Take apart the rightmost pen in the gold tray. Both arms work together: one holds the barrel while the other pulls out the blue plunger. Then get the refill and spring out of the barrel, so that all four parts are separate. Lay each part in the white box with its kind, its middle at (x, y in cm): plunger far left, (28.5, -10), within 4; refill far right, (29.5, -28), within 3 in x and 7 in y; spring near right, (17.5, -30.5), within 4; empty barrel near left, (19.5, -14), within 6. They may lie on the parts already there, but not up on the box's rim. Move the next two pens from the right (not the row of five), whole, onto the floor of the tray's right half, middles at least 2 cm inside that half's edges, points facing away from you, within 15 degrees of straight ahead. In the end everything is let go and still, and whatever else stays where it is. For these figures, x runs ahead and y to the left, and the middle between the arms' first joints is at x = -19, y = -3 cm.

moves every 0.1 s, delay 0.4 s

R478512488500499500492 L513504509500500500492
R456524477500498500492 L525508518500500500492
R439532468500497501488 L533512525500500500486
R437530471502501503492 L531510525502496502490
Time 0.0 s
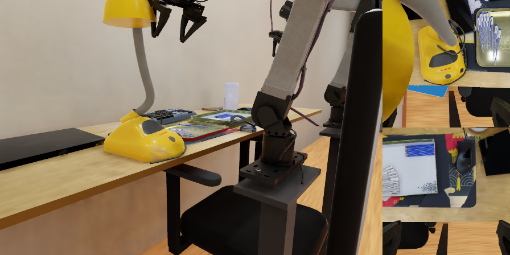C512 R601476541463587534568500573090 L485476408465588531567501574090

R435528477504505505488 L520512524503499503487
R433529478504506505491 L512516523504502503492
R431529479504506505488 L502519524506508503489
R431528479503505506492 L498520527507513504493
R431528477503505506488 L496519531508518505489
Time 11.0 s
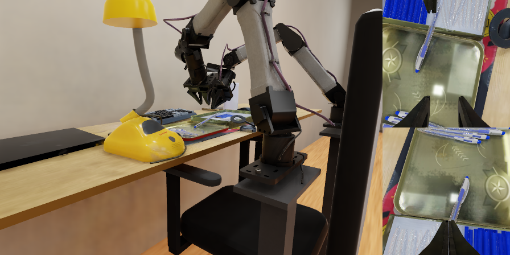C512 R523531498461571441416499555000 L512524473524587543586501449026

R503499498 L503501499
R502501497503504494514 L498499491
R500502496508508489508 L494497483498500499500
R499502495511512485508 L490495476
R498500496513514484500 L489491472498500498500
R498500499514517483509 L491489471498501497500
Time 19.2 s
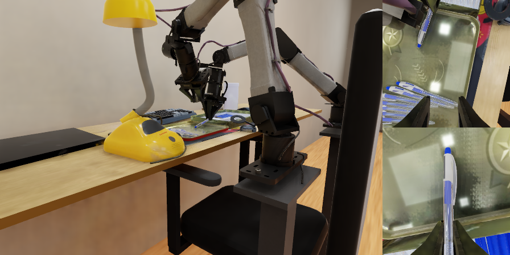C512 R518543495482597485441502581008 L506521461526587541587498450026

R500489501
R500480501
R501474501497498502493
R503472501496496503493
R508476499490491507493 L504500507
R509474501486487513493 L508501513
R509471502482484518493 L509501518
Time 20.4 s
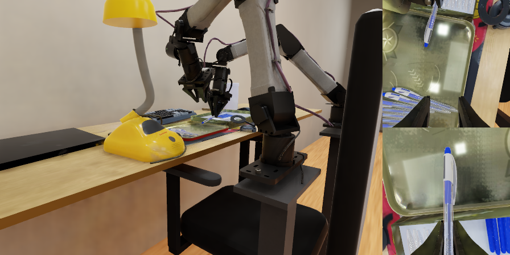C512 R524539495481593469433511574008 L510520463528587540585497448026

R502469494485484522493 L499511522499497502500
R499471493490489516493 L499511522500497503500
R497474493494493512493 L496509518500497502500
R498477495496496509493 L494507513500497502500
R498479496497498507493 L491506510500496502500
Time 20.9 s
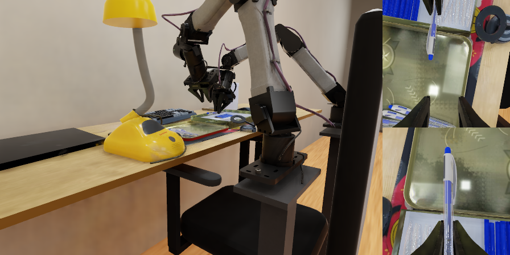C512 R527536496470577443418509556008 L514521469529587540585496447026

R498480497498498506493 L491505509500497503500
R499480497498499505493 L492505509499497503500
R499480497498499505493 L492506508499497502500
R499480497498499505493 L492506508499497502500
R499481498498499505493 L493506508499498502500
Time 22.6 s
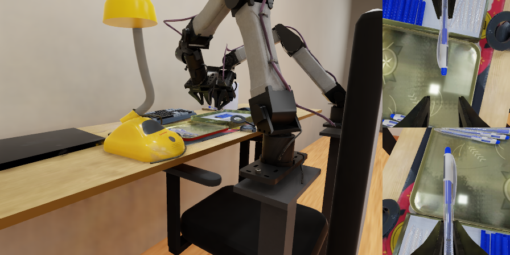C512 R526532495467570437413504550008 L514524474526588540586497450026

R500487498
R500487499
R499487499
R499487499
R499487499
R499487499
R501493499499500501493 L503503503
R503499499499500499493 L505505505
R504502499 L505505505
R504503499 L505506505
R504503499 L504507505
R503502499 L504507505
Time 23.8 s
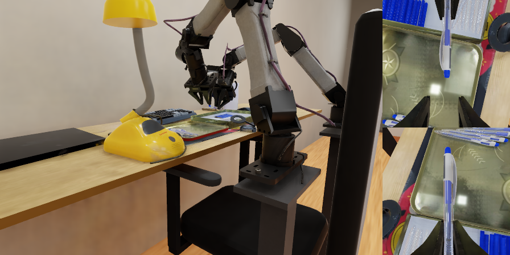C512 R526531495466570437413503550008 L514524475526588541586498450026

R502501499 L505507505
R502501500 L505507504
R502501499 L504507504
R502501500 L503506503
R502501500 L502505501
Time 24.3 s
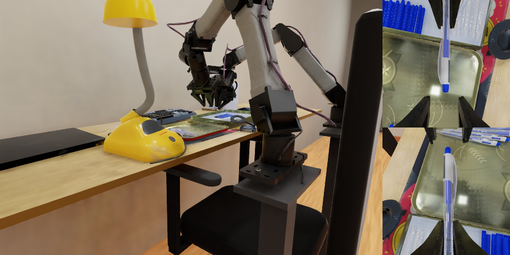C512 R527531495467570436413504550008 L516526477526588541586498449026

R502501500 L501504499
R502501500 L500502498
R502501500 L500502498
R502501500 L500503498
R502501499 L500502498
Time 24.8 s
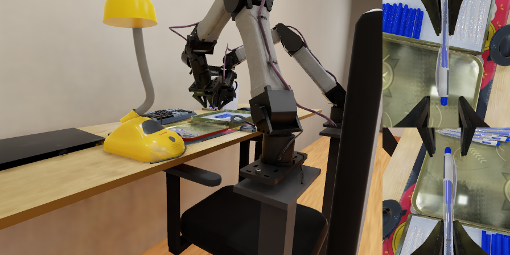C512 R527531495467570436413504550008 L517527479526587541586498450026

R502501499 L500502498
L500503497
L500503497
L500503497
L500503497
L500503497
L500503497
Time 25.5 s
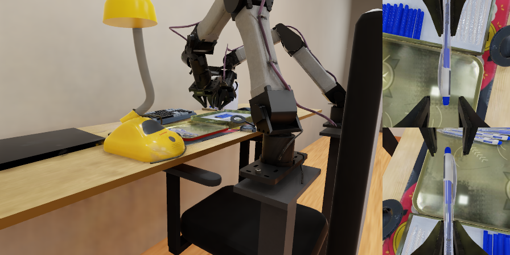C512 R527532494467570436413505550008 L517528479526587541586498450026

L501503497
L501503497
L501502497
L500502498
L500502498
L500502498
L501502498
L501502498
L500502498
L500502498
L500501498
L501501498
R502499499499500499493 L502501497
R503499499 L504501495
R503499499 L503501495
R502499499 L502499497
L502496499
L501495500
L501495500
L502495499
L502495500
L502495499
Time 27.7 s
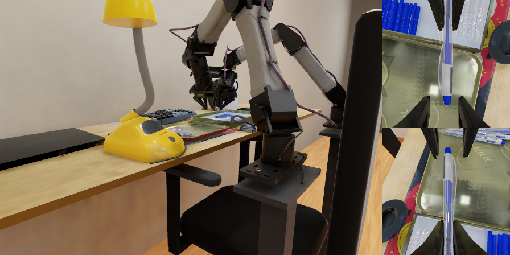C512 R528532494468569435413506549008 L518529478526588540586497450026

L502495499
L502495500
L502495499
L502495499
L502495499
L501495499
L502495499
L501495500
L501495500
L501495500
L502495500
L501495500
L501495500
L501495500
L501495500
L501495500
L501495500
L500495500
L500496499
L500496499
L500497499
L500497500
L500498500
L499498500501500500495
L499498500501500500495
L499498501501500500491
L499498501501500500491
L500498501501500500491
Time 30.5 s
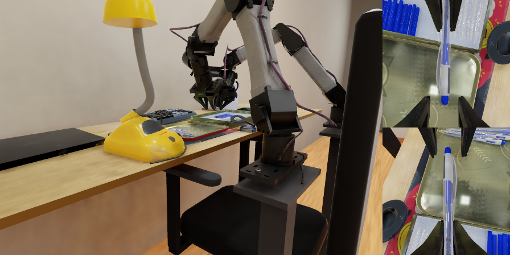C512 R528532494468569435413506549008 L518529478526588540587497450025

L499498501501500500493
L499498501501500500495
L500498500501500500495
L499498500501500500495
L499498500
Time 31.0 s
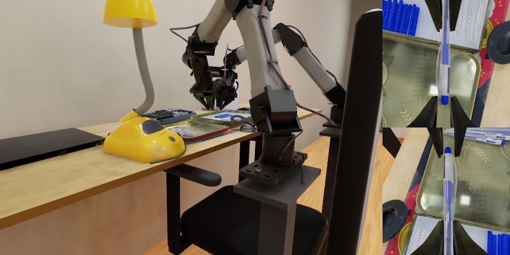C512 R528532494468569435413506549008 L518529478526588540587497450010

L499498501
L499498500
L499498500500500500506
L499498500
L499498501
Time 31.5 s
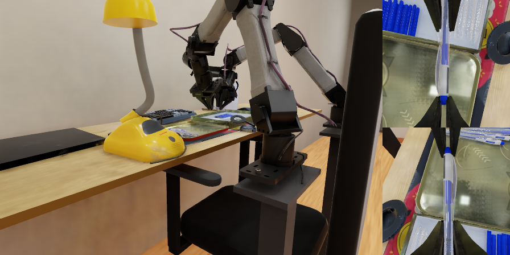C512 R528531494468569435413506549008 L518529478526588540586498450004

L499498500
L499498500
L499498500
L499498501
L499498501
L499498500
L499498500
L499498501
L499498501
L499498501
L499498501
L499498501
L499498501
L499498501
L499498501
L499498501
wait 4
R502502505
R505503509
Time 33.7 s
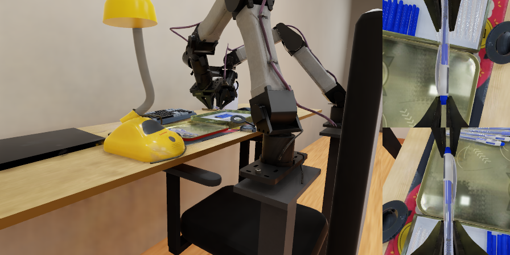C512 R528531494468569435413506549008 L518528478526588540587497450004

R507504513
R509506516
R512508523
R516510530 L499502498
R520513535 L498503496
R520514535 L498504495
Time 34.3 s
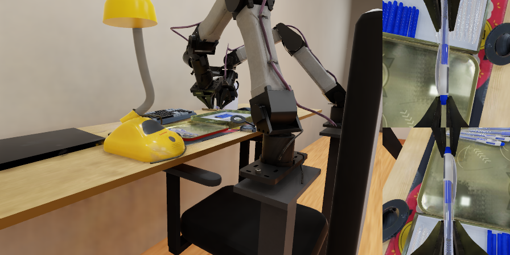C512 R529531494468568435413506549008 L519528478526588540586498449004

R519513531501503499493 L499504494
R519514528501507498493 L500505493
R521514530502517497493 L500505493
R519508532505524498493 L500505494
R515501537508530499493 L499505495
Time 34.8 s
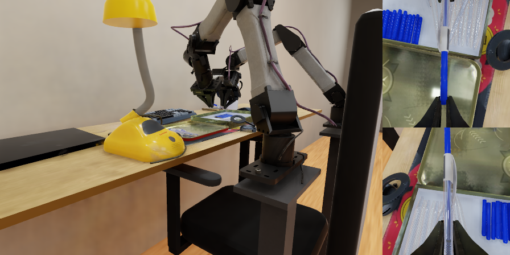C512 R534532505466569436414506551008 L519527480526587543586499449004

R509499542510533499493 L499504495
R508502545509535499493 L498506509499500503500
R509506545509537497493 L497507522500501506500
R511507546509537497493 L496508535501502508500
R511505547509538497493 L497514540500502509500
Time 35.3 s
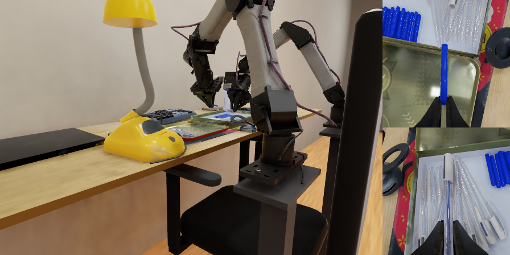C512 R547536514457572445429511570008 L519527479526587542586499449004

R509504546510537497493 L499519539499502509500
R508503545510536497493 L498519538498502510500
R504504536509526491493 L496518538499502510500
R502505530509516485493 L496518538499502510500
R499505523508509481493 L498522532498502509500
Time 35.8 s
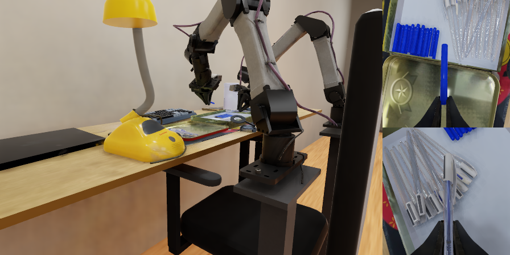C512 R556538526445579472466509594008 L516526490519587545585508448004

R499508518507505477493 L499526527497502509500
R502513508504503475493 L500534518496502506500
R506514504503502474493 L501539512496502504500
R508510503503502475493 L501540507496501502500
R507506504503502475493 L501537507497501502500
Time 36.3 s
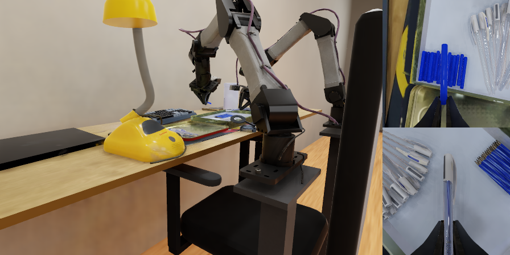C512 R558537536451587493490503599008 L514527507509587548583520447004

R506506504503502481493 L502531507
R507509503502502487493 L503527506
R516509503502502492493 L504522505500502501515
R520507505501501495493 L504520503499502501515
R523504506502501497493 L505522501498502500509
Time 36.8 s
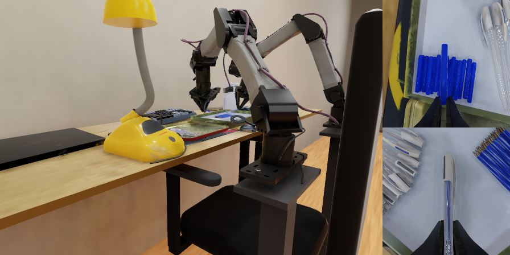C512 R557537537475597496491502600008 L514536510506589545582521446004

R524497508 L505522499497502500500
R523492510504500502493 L506522499497502500500
R522493510503499502493 L506522499497502500500
R522496509503499504493 L505508498497502500500
R521499509502499505493 L505493497497502500500
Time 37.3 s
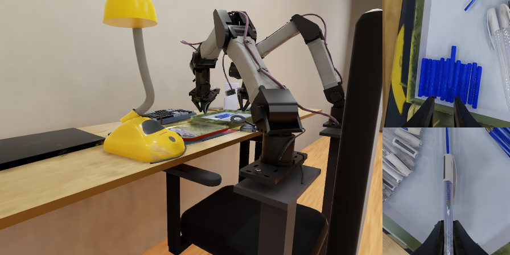C512 R563538535483598494492504600008 L513537511505588547581523447018

R521500507502499506493 L502486489495495499500
R519499508502498507493 L499482482494489498500
R518499508503498507493 L494491466490478495506
R519499509503497506493 L490494455488469493506
R519500508503497505493 L488498447486462492508
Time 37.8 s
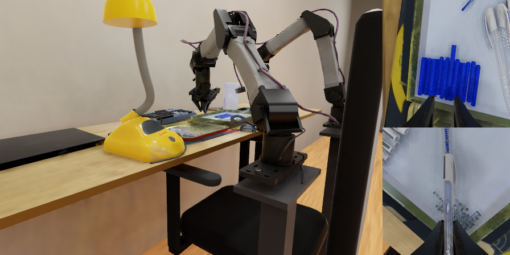C512 R575536536481598495494504600008 L513535511506589546581522447018

R520500509502497504493 L483502445485458492505
R512502507502497499493 L480505444485456492507
R503502506503497494493 L480507443484455492500
R495503504503497489493 L482507442484455491506
R492504505504498484493 L483505442484455492500
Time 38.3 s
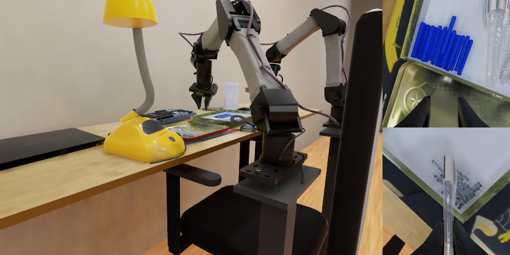C512 R585536537476597495494504600008 L511532499500594535594512469026

R494506506503499486493 L485505441483456491506
R500507506502501490493 L486505440483456492505
R497505502500496499493 L489508445484460492506
R487502499499490506493 L493512449485464493500
R479500496497485512493 L498519464489476495500
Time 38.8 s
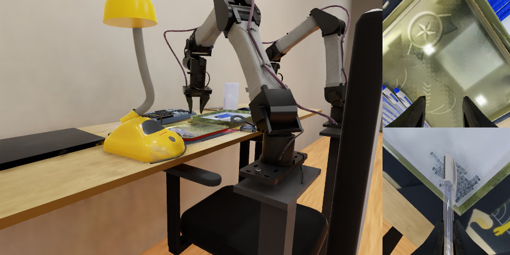C512 R585535538483598496490502600008 L503533480496599517598500521036

R473499493496481517493 L502525475492486497500
R471499492495479519493 L503523485495493499500
R470499491495478520493 L501520492498496501500
R471500490494478520493 L500514496499497501500
R471501490494479520493 L500510496
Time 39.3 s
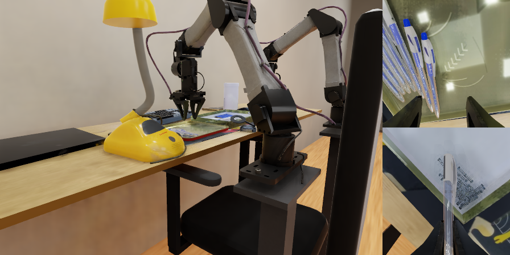C512 R583535536481598493482504598008 L499537465502600501580498560042

R478504494495485515493 L500507496
R485504498498490510493 L501507494
R490504502499495506493 L501507493497499500500
R494505503499497503493 L501507493497499500500
R495506504 L502507493497499500500
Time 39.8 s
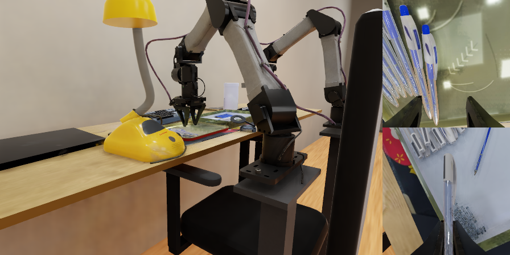C512 R574533531463590479458504591008 L499542463502600500578498563042

R496506504 L502507493497499500500
R496506504 L502507492496499500500
R496506505 L502507492496499500500
R496506505 L502507492496499500500
R496506505 L502507492496499500500
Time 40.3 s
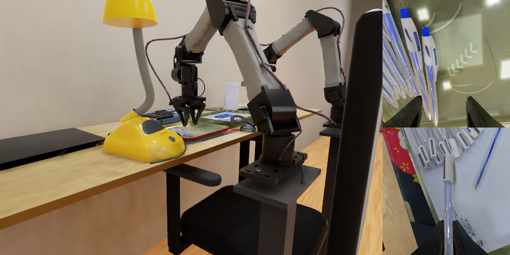C512 R572532530459588476452502588008 L499542464502600501578498563042

R496506505 L502507492496499500500
R496506505 L502507492497499500500
R496505505 L502506493
R496501504 L502504496
R497499503
R497498502
R498498502
R498498502
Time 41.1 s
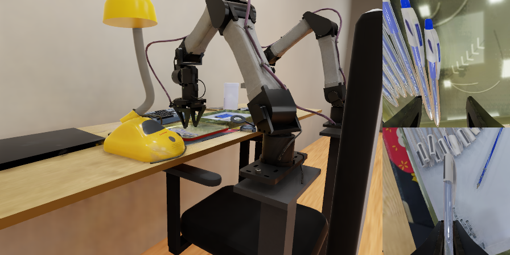C512 R571535531459588474452504588008 L499543462502600498577500564042

R498498502
R498498502
R498498502
R498499502
R498499501
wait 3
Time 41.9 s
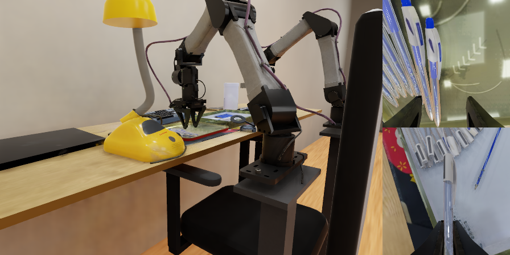C512 R571534531459587474452503588008 L499543462502600498577500564042

L500500500500501500486
L500500500500501500486
L500500500500500500492
hold
hold
hold
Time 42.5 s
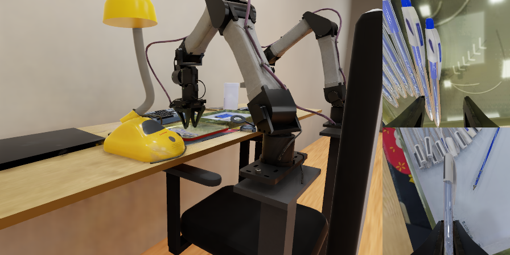C512 R571534531458587475452503588008 L499543462502600498577500564033

L500502500
L500505500499500499500
L501507499
L501509500
L501511500
L501512500
L501514499
L501515499
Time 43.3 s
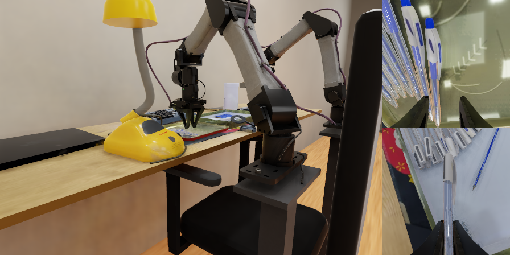C512 R571534532458587475452502588008 L499544462501600498577500564029

L501516499
L501516499
L501517499
L501516498
L502514499
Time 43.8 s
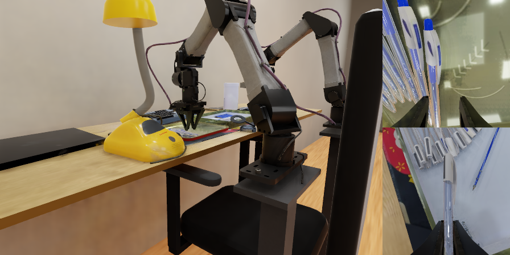C512 R571534532458587475452502588008 L499545462501600499577500564029

L502512499
L502511498
L501511498
L501511498
L502511498
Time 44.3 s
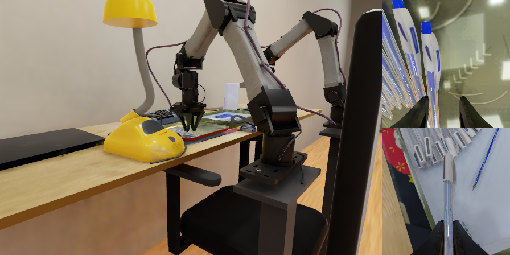C512 R571534532458587475452502588008 L499547462501600499577500564029

L502511498
L502511498
L502511498
L502511498
L501511498
L500500500500500500500
L500500500500500500500
L500499500
L500498500
L501497500
L501496500
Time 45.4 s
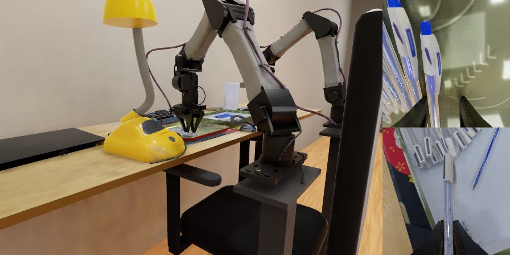C512 R571534532458587475452502588008 L499548462501600498577500564029

L501495500
L501494500
L501493499
L501492499
L500491499
L501490499
L501489499
L501489499
L501489499500500500472
L501489500500500500472
L501489500500500500490
L500489501501500500494
L500489501501500500494
L500489501501500500494
R485501491499493501493 L501479502
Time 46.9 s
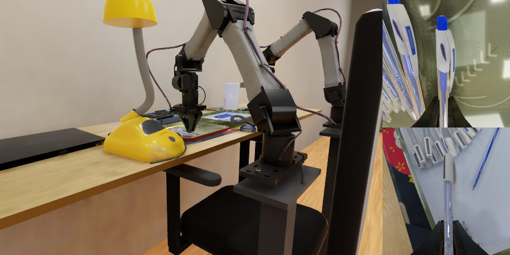C512 R571534532458587475452502588008 L499548461501600498577500564007

R470503481499486502493 L502469503
R458504473498480503493 L503461504
R456505466496477503493 L504457504
R458504467496477502493 L506461507502516501494
R460504467496478502493 L508465509503533501494
R462504466496477502493 L509470513503551500494
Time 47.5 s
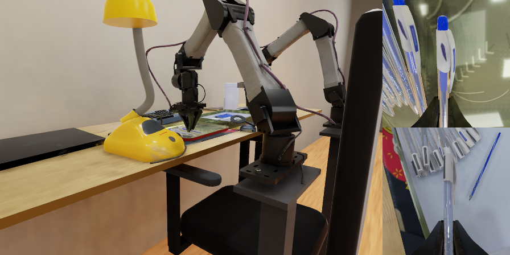C512 R565534530459587472446501584008 L499546462502600497577501564007

R463504465495477501493 L509475515503562500494
R472508470495480500493 L508480517503569500494
R481512475495484499493 L508488515501573500494
R496518482496490498493 L509496513499575500494
R503521488497494497493 L509500513498575500494
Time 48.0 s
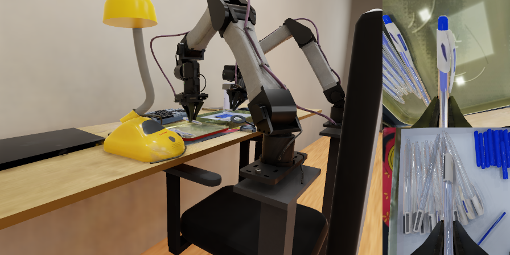C512 R544536519465584459423500564008 L501537465501600497592500540007

R506519492498497498493 L509501513499575500494
R505517494498498498493 L508501515500576500494
R505517494498498498493 L508502514500576500494
R505517494498498498493 L508503515500576500494
R506514494498499498493 L507507512500567500494
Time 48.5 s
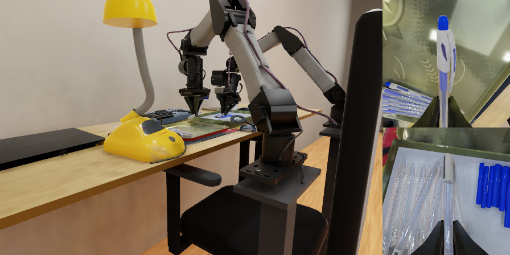C512 R536541513471582451414500551008 L503535472500600499591499458007

R506511494498499498493 L507510511500558499494
R506509494498499498493 L505514507500539499494
R505508494498499498493 L503517506501524499494
R506508494498499497514 L502514505502514500494
R506508494498499497508 L502513503501508500494
